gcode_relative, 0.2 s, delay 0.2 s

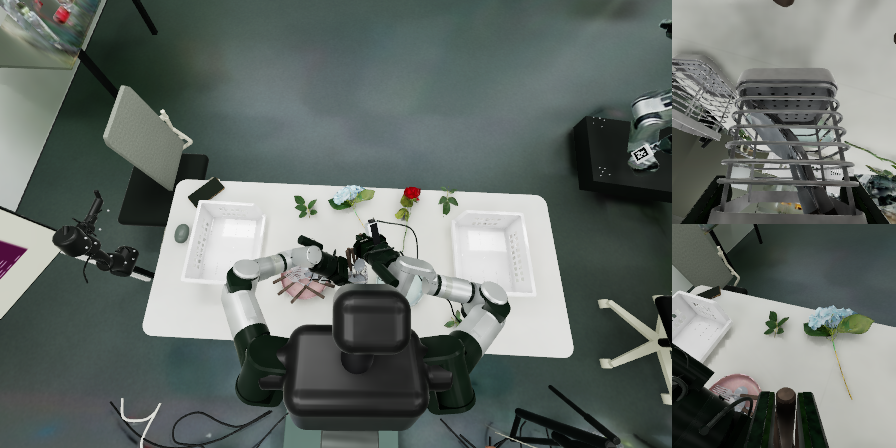R 399 -43 342, 69 43 -58, 39 -90 -21, 14. L 312 -12 138, -14 -72 -68, 96 6 -26, 78. Camera 49 44 1434, 35 0 -94, 1 -100 0

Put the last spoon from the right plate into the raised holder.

T1 G91 G1 X-0.8 Y0.3 Z-0.8 A0.0 B0.0 C0.0 S0.0
T2 G91 G1 X0.0 Y0.0 Z0.0 A0.0 B0.0 C0.0 S36.0
